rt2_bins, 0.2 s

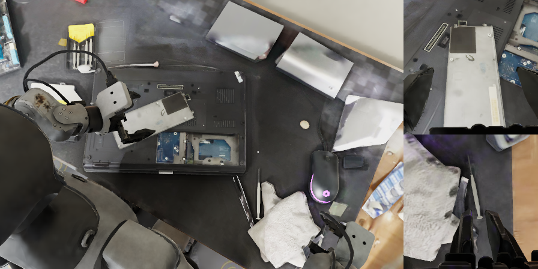R 121 -430 42, 25 -1 -97, -18 -98 -3, 14. L 235 16 86, 59 -53 -61, -67 -74 0, 82. Camera 49 -197 765, 27 12 -95, 40 -92 0

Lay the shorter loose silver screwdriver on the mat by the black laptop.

0 128 128 128 128 128 128 211 128 128 128 128 128 128 0
